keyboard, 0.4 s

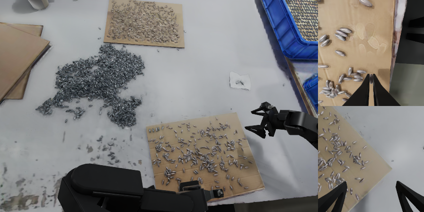R 460 706 261, -52 79 32, 51 -1 86, 79. L 188 775 -28, 11 99 3, 15 2 -99, 6. Camera 820, 9 91 40, 100 -10 0

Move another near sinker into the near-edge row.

R> r1 L> a3 f13 s8 x6
